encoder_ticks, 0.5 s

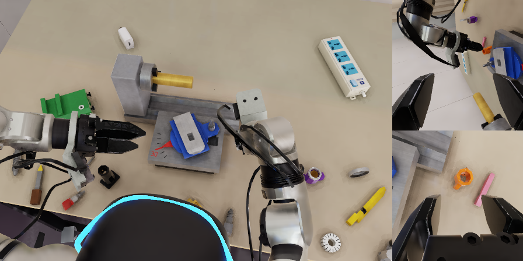R joints -68 -15 15 24 46 92 -24, 384 -68 76, 47 4 -88, 40 -90 17, 47. L joints -62 98 -58 0 23 -63 17, 247 129 214, 33 -89 -32, 3 35 -94, 69. Camera 46 -38 710, 44 13 -89, 28 -96 0
1273,1880,2214,2317,2571,3094,1777,47,1347,3159,1387,2045,2312,1332,2241,69

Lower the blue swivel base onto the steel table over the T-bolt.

1289,2111,1811,2362,2553,2957,1331,46,1347,3159,1387,2045,2312,1332,2241,70
